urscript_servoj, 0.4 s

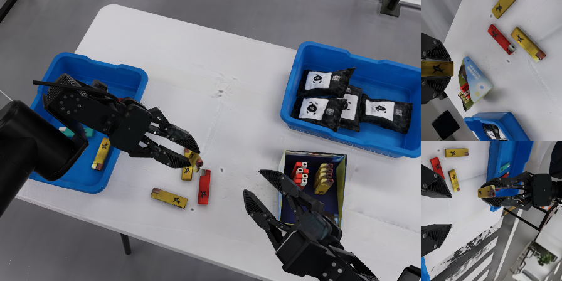R joints -32 -46 71 -131 -15 33 -11, 379 77 203, 58 73 -37, 79 -38 49, 42. L joints -10 47 -10 -88 179 32 75, 412 220 168, 11 -76 -64, 83 -29 48, 23. Camera 126 82 874, 42 14 -90, 31 -95 0
servoj([-0.5571, -0.8018, 1.2463, -2.2857, -0.2623, 0.5799, -0.1848]) # right
rq_move(157) # right
servoj([-0.1685, 0.8183, -0.1659, -1.5400, 3.1244, 0.5534, 1.3108]) # left
rq_move(202) # left

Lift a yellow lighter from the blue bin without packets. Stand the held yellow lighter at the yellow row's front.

servoj([-0.6306, -0.7445, 1.2878, -2.1925, -0.1330, 0.5009, -0.0421]) # right
rq_move(155) # right
servoj([-0.2534, 0.5524, -0.1330, -1.3892, 3.1179, 0.7000, 1.4209]) # left
rq_move(227) # left
